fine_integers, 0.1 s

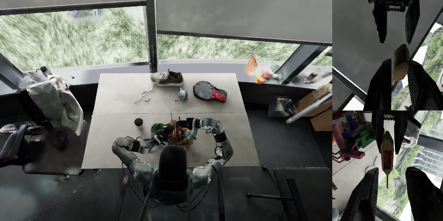R 283 -27 278, 13 85 -52, -6 53 85, 30. L 269 9 249, 62 -66 43, 3 -52 -85, 16. Camera -92 37 1154, 46 1 -89, 7 -100 2
28324,-2740,27804,116,26159,14637,2991,26905,921,24923,-7942,12940,-23449,1579

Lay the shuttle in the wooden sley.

29053,-2149,27044,-88,26420,14665,2982,26903,920,24923,-7958,12957,-23459,0
